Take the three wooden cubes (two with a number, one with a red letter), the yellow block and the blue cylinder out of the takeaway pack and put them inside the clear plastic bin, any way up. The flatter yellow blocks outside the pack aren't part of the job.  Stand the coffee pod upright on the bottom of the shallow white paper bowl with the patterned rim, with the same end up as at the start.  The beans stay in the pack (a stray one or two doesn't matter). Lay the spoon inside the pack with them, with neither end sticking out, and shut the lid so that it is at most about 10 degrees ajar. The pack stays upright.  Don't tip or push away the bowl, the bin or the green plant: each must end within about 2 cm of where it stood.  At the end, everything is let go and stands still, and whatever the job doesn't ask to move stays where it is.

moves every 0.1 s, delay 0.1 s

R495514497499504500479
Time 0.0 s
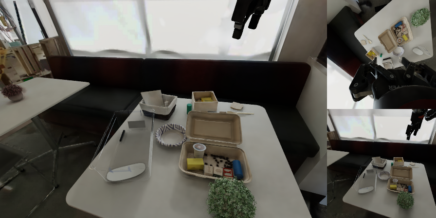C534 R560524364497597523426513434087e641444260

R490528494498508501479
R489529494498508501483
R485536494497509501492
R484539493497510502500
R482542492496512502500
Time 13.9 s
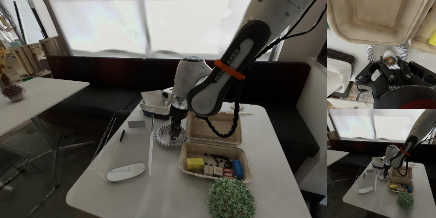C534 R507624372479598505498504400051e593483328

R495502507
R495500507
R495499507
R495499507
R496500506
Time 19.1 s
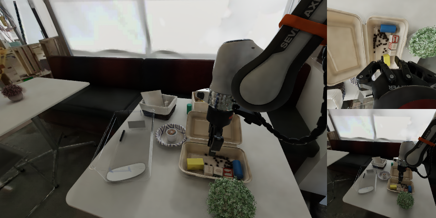C534 R541610334490599487480485403044e610456308

R533495475498502495500
R532496476498502495500
R529496479498502495500
R522495486499501496500
R516499491
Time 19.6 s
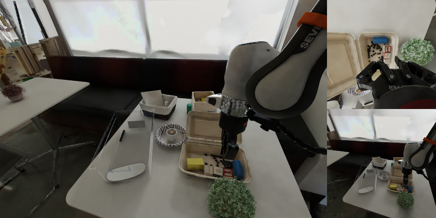C534 R549611326493598483476482405044e612454304

R512502495
R509504497
R508506498
R506508498
R504510497
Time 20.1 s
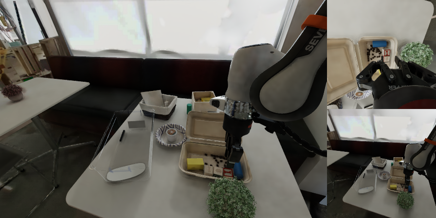C534 R552612325495598483476482405044e612454304

R503511497
R502509497
R502505497
R501502497
hold
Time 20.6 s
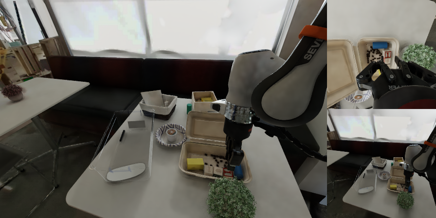C534 R552615324495598483476482405044e611455306

hold
hold
R501508499
R502517499
R501522499
R500525498
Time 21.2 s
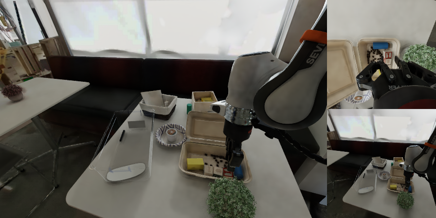C534 R553617324496599484476484404044e610456308

R499518498
R497514498
R495510498
R495509499
R495509498
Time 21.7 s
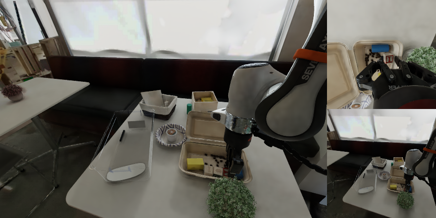C534 R554623323496599483476483404044e607460312

R497509501
R498509504
R499509506
R499509507
R498507505
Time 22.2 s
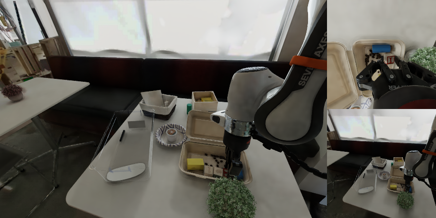C534 R554625323496599484476483404044e605462314

R497505504
R497503502
R497502502
R498502502
R498502502
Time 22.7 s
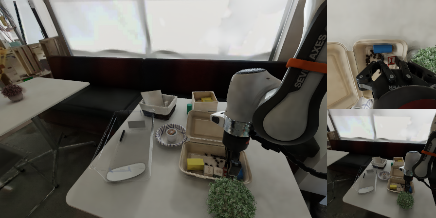C534 R553626324496599483476483405044e604463315

R498502502
R498502501
R498501501
R498501501
R498501501
R498501501
R498501501
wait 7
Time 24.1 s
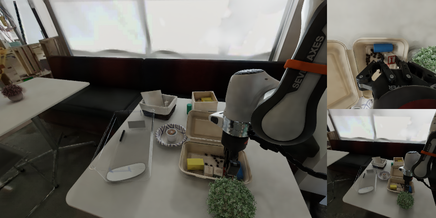C534 R553627324496599483476483405044e604463315

hold
R501500500500500500460
R501500500500500500460
R501500500500500500460
R501499500500500500467
R501499500500500500468
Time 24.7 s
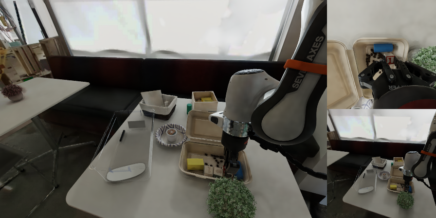C534 R553627325496599483476483405031e604463316

R501500499500500500469
R501500499500500500469
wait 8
R501487499
R501475499
R499463500
R501453502
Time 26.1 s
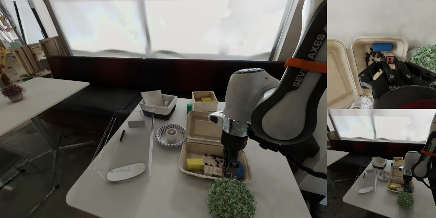C534 R551625324495598483476482405031e605462314

R490445509502500499490
R480441515504499500490
R468439520505499501490
R459439523505499501490
R458447523504499501490
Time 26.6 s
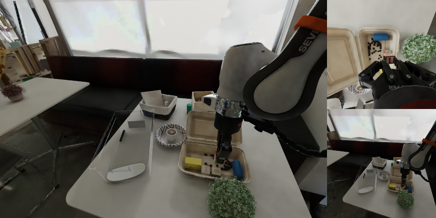C534 R543609328493599486475485404030e611455305

R460456521503499501490
R461464518502500501490
R472476511
R470481512501501500490
R467484514
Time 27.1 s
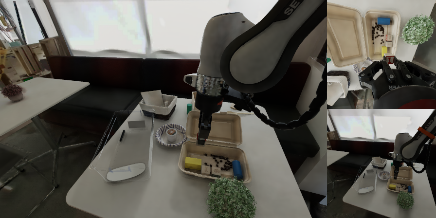C534 R529595336490599492476490404030e610452300

R460486518501501500490
R467490514
R465495516500500500490
R462498518500500500490
R456499521501500500490
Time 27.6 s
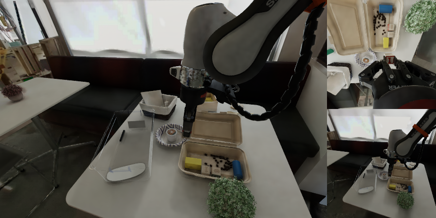C534 R517591341489599496475493403030e607454302

R465500516
R463501517500500500490
R461501519
R455500522501500500490
R464500517
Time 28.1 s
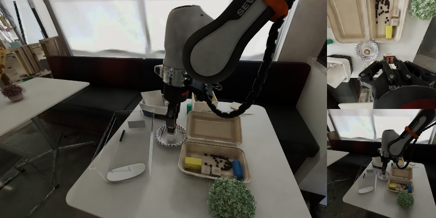C534 R505591347488599498475495403030e601460308

R462502518500501500490
R461504519500501500490
R456505523501501501490
R464504518
R464510518501500500490
